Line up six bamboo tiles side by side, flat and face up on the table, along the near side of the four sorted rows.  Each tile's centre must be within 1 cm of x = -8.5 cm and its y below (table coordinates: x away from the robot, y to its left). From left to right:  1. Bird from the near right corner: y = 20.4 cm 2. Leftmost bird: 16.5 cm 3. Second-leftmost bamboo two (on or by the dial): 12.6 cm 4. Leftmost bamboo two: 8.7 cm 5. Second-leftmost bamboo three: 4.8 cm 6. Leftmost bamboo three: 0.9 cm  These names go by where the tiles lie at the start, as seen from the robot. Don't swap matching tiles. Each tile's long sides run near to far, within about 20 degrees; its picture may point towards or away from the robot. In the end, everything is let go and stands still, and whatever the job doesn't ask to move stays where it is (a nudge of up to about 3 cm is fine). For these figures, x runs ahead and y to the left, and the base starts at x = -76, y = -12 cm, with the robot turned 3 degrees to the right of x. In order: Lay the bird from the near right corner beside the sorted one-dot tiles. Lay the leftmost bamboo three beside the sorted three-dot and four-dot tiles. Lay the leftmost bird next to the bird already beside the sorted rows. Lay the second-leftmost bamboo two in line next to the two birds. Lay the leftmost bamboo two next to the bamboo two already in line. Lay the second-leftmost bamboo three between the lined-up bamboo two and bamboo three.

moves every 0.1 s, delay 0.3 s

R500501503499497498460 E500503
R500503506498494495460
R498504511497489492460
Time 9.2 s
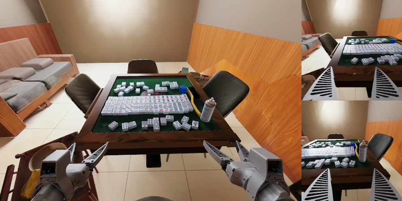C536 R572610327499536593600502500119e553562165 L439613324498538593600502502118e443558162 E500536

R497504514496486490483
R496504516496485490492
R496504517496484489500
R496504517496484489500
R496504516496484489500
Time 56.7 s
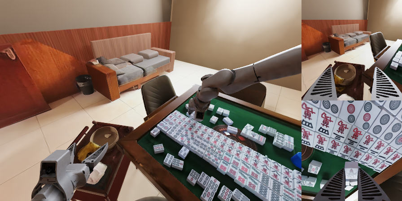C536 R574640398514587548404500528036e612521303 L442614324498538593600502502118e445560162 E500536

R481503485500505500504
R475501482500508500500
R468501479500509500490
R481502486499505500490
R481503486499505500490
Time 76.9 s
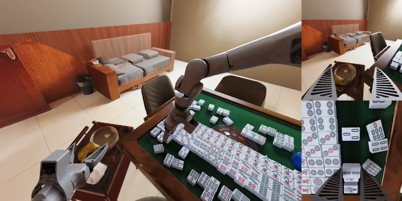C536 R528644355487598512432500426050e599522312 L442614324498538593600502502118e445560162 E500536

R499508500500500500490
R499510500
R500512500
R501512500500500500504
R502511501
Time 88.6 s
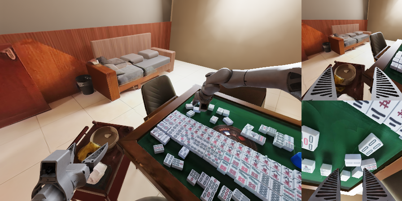C536 R592643426517582555404501529066e607543306 L442614324498538593600502502118e445560162 E500536

R496495498e503503497
R496495498e503503497
R499500496
R499500498
hold
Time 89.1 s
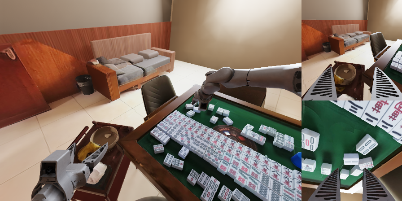C536 R591640424517581555405500530067e609542305 L442614324498538593600502502118e445560162 E500536

R499499501
R499498502
R500498502
R499499502
R499499501
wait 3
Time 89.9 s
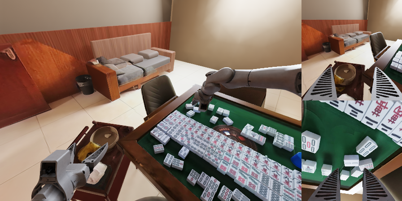C536 R591640423517582555405500530067e610543304 L442614324498538593600502502118e445560162 E500536

hold
R500503500
R500506501
R500511501500498500500
R500514501500497500500
R501516499
R501516499
R500515499
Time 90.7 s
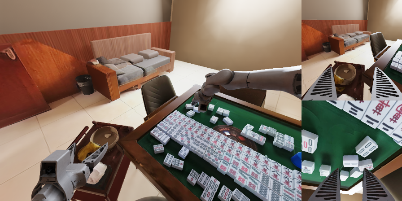C536 R590642424516581556404499529067e610544304 L442614324498538593600502502118e445560162 E500536

R501515498
R501512498
R501510498
R500507499
R500505499
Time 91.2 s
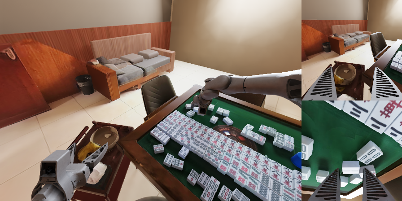C536 R590649424516581556404499528067e608547304 L442614324498538593600502502118e445560162 E500536

R500503499499499500476
R501502499499499500476
R501502498500500500490
R501502498500500500493
R501502498499500500493
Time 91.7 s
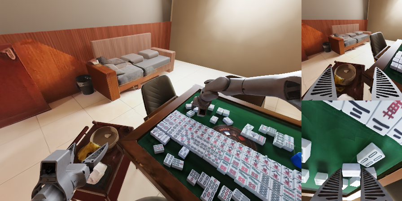C536 R590651425515582556404499528052e608548304 L442614324498538593600502502118e445560162 E500536

R501502499499500500493
R500496499
R500490498
R500480499
R500472501
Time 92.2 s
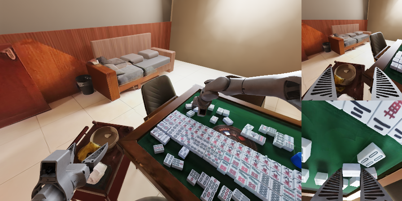C536 R591651424515582556404500527051e608548304 L442614324498538593600502502118e445560162 E500536

R493474495501496501490
R486478488501493501490
R483487479501489500490
R481493475501487500490e522498480
R483497477500488501490e518501482
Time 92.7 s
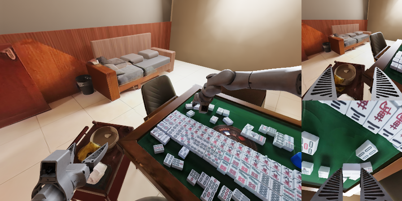C536 R588642422513582556403499523051e612543302 L442614324498538593600502502118e445560162 E500536

R482499476500488501490
R480499473500487500490
R482497476500489500490
R482496477501489501490
R479497475501487501490
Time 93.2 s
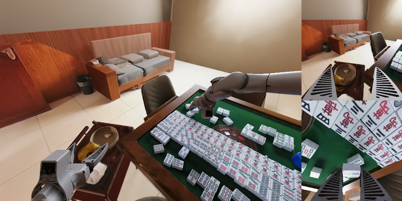C536 R579640409500582557400500501051e621541294 L442614324498538593600502502118e445560162 E500536

R482498477500488500490
R481497477500488500490
R479497474500487500490
R482497477500488501490
R481496477501488501490e507504486
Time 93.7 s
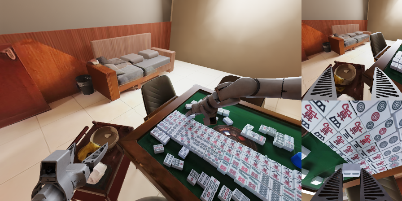C536 R569640396488582556402500479051e627540287 L442614324498538593600502502118e445560162 E500536

R480497475501487500490e507505485
R481500475500489500490
R481499475500488500490
R478498474500486501490
R482498477500488501490
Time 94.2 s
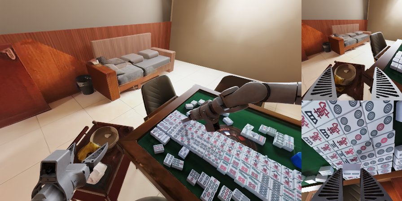C536 R558640383475582552410500457051e630540280 L442614324498538593600502502118e445560162 E500536

R482497477500489500490
R479497474500487500490
R481498477501488500490
R482499477501490500490
R480500476500491501490
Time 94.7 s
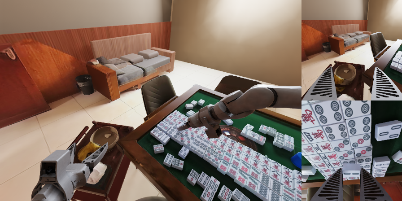C536 R548640370464582544422499438051e632540276 L442614324498538593600502502118e445560162 E500536

R483500480500493501490
R487501485
R489503486
R490503488
R490502490
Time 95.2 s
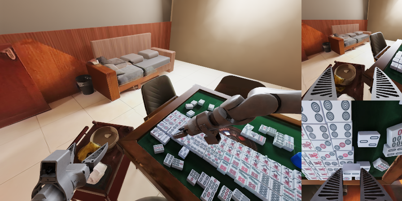C536 R539640359457582539433499426051e633541274 L442614324498538593600502502118e445560162 E500536

R492501492
R494500495
R495500496
R494500496
R494500495
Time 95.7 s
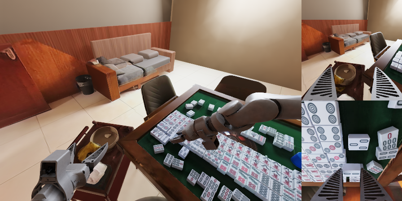C536 R536642354457582538433500426051e633542273 L442614324498538593600502502118e445560162 E500536

R494500495
R494500495e499495503
R494500496e499494504
R494493504
R496495504
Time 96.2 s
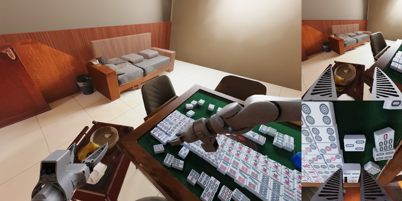C536 R535644351457582538433499426051e633542273 L442614324498538593600502502118e445560162 E500536

R498497501
R498497501
R498498501
hold
hold
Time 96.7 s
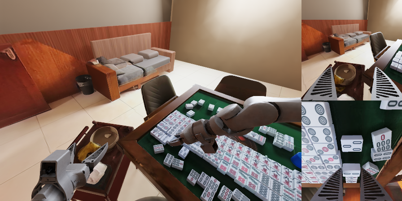C536 R534643351457582538433499426051e633541274 L442614324498538593600502502118e445560162 E500536

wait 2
R499500500
R497501500500499500490
R496503499
R496505498500498500490
R498508499
R500511500
R501512499
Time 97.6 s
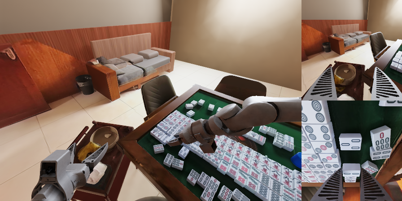C536 R532643350456581538434499425051e633541275 L442614324498538593600502502118e445560162 E500536

R501510498
R501508498
R501508499e499496504
R501508500e498496505
R500502506
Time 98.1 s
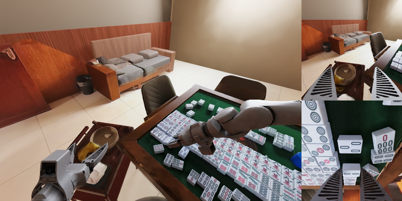C536 R532647351456581538434499425051e632542276 L442614324498538593600502502118e445560162 E500536

R501503503
R502504501
R502503500
R501502500
R501502499
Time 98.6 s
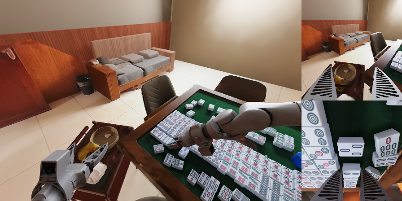C536 R532649351456581538434499425051e632541277 L442614324498538593600502502118e445560162 E500536

R501502499
R501502499
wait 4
R500500500500500500514
R500500500500500500507
hold
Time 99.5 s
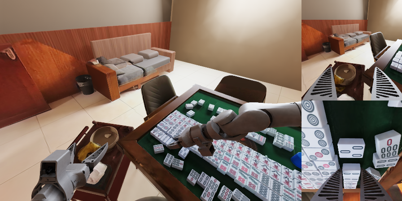C536 R532650351456581538434499425051e632541277 L442614324498538593600502502118e445560162 E500536

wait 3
R500497500
R500493500
R500484501
R500477500
R507477505500505500515
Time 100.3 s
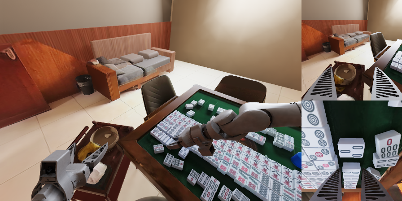C536 R532649351456581538434499424058e632541277 L442614324498538593600502502118e445560162 E500536

R515481508499510500515
R523489512499515500509
R527494514499518501500
R527496514498520501500
R527497514498520501500
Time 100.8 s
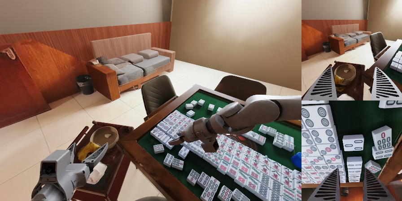C536 R537642352460582541427499431071e633539274 L442614324498538593600502502118e445560162 E500536

R527497515499519501500
R529498514499519501500
R529498514498520501500
R528498514498520501500
R528498514499519500500
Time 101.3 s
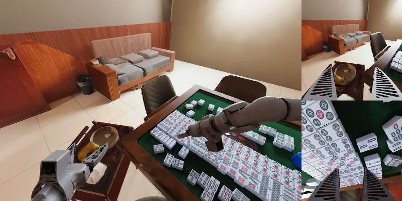C536 R551641359475583549408496460071e635540270 L442614324498538593600502502118e445560162 E500536

R528499513498519500500
R527499513498519501500
R527498514499519501500
R527498514499519501500
R527499513498519500500e496494514
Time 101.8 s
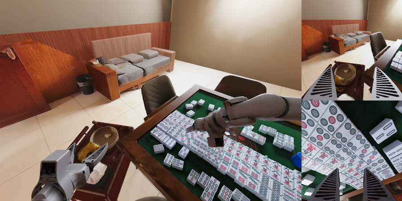C536 R567641366493585552400495495071e634540270 L442614324498538593600502502118e445560162 E500536

R527499513498519500500e495494516
R527496516499519500500
R527496515499519501500
R527499513498519501500
R528500513498520500500
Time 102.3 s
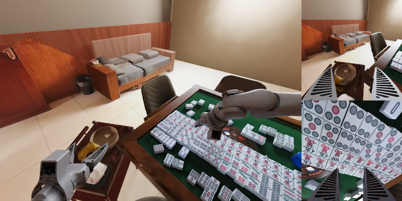C536 R582641372510587549405495529071e633539275 L442614324498538593600502502118e445560162 E500536

R527499513498519500500
R526499512498519501500
R527499513498519501500
R527500512498519500500
R526500512498519500500e486495521
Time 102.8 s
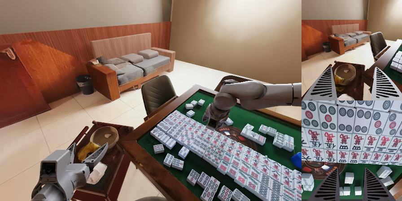C536 R597640379525588540421495561071e629538283 L442614324498538593600502502118e445560162 E500536

R526500512498519500500e485494522
R526496516499519500500
R526497515499519500500
R525500512498519501500
R525502511498517501500
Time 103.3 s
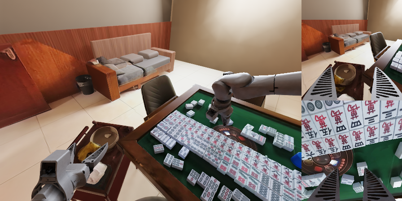C536 R612641385536590525446498584071e623537293 L442614324498538593600502502118e445560162 E500536

R524502512499513500500e480500518
R513503507499507500500e486495513
R509498510
R509500510
R511503506
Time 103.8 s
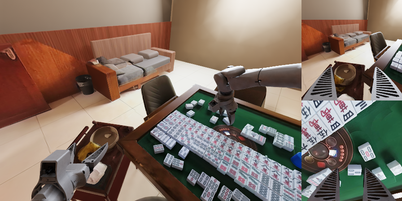C536 R626642390542590512473500596071e614539301 L442614324498538593600502502118e445560162 E500536

R508504504
R505503503e495497505
R500502502e495494505
R499498505
R499498505
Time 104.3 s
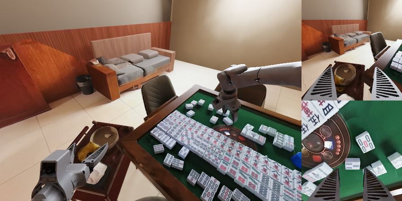C536 R633642393542590511474500597071e612539303 L442614324498538593600502502118e445560162 E500536

R501501503
R501502502
R501503502
R500503502
R498502501e496496504
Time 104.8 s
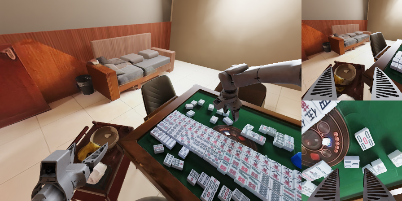C536 R635642395543590512474500597071e611538304 L442614324498538593600502502118e445560162 E500536

R495501501e497495503
R495496504
R495498503
R496499502
hold
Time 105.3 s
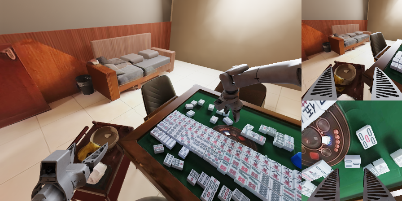C536 R637643395543590511474500597071e610538305 L442614324498538593600502502118e445560162 E500536

hold
hold
hold
hold
hold
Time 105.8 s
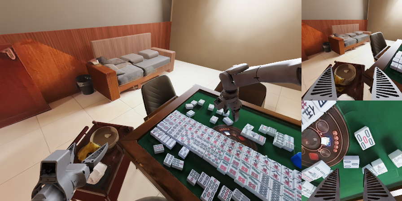C536 R636643395542590512474500597071e610538305 L442614324498538593600502502118e445560162 E500536

R500503499
R500505499
R500510499
R501514498
R501511498
R500509498
R499508499
R499508499
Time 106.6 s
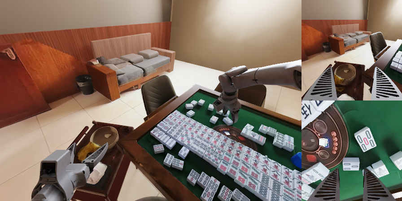C536 R636646395542590512474499596071e609540305 L442614324498538593600502502118e445560162 E500536

R499507500
R499505500e496499503
R498505500e496499503
R499503502
R499503501
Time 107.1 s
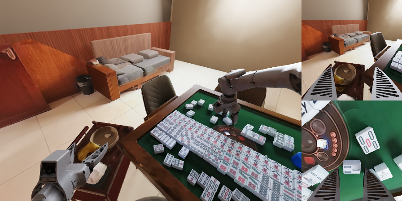C536 R636650395542590511474500597071e608541305 L442614324498538593600502502118e445560162 E500536

R499504499
R499503499
R499503500499501501472
R499502500499501501472
R499502499500500500488
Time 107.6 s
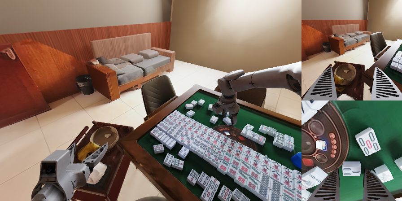C536 R636651395542590512474500597071e608541306 L442614324498538593600502502118e445560162 E500536

R498502498500500500493
R499501499500500500493
R500501499500500500493
R500501499
R500501499
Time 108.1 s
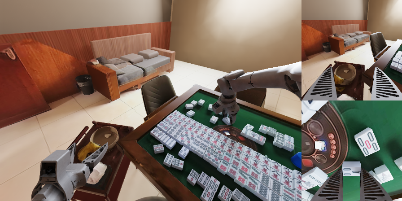C536 R636651396541590511475500597050e607542306 L442614324498538593600502502118e445560162 E500536

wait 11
R500496499
R500490499
R501479499
R503471500
R498474499500496500490
R492481496501491499490
R483490490501485499490
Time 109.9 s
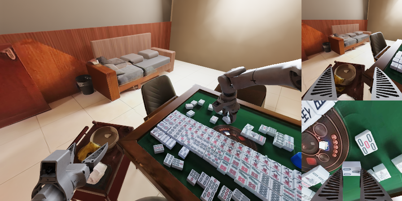C536 R634646395541591511474500597050e609538305 L442614324498538593600502502118e445560162 E500536

R477494489501482500504
R475495488501482501500
R474495489501482501490
R474496488500481500490
R473497488500480500490
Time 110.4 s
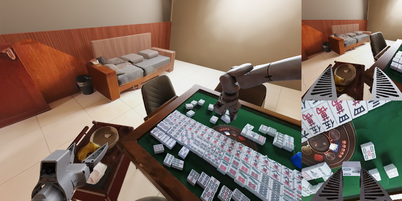C536 R626641390538590520453500588050e618528299 L442614324498538593600502502118e445560162 E500536

R473497488501481500504
R473497488501481501500
R472497488501481501490
R472497488501481500490
R472497488500480500504
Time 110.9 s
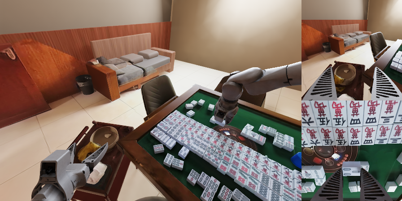C536 R613641383529591531426500567050e625523290 L442614324498538593600502502118e445560162 E500536

R472497488500480501500
R472497488501481501490
R472497488501481500490
R472498488501481500490
R472498487500481500504e507506488
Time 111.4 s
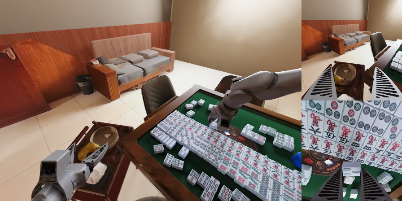C536 R599640376516591539407500537050e629520283 L442614324498538593600502502118e445560162 E500536

R472498487500481500500e506509488
R472500486500481501490
R472500485500481501490
R473499486500481500504
R473498486500481500500
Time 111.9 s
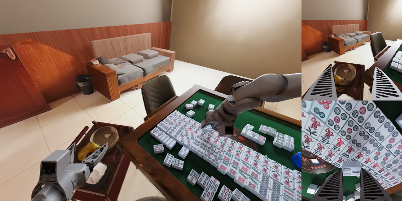C536 R585640370501591542400500503050e632521278 L442614324498538593600502502118e445560162 E500536

R473499486501480500490e502504496
R473499487501480500490e502505497
R472500485500481500504
R472500485500481500500
R472499486500480500490
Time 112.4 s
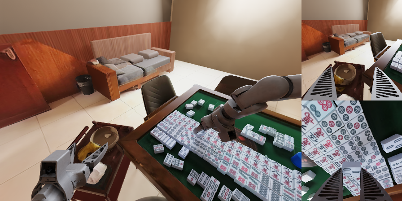C536 R571640362486590540405500468050e632520276 L442614324498538593600502502118e445560162 E500536

R472498487500480500490
R472497488501481500490
R472500487501484500504e496502508
R473502487500487500500e496503510
R483504489500492500490
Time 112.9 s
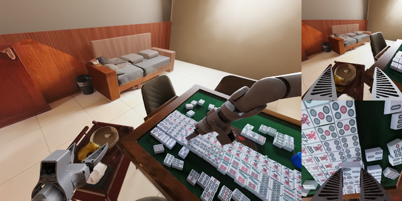C536 R557640354473591533422499438050e631519278 L442614324498538593600502502118e445560162 E500536

R486504492500496500490
R484503493500498500504
R483503493
R486503494501500500490
R488502496
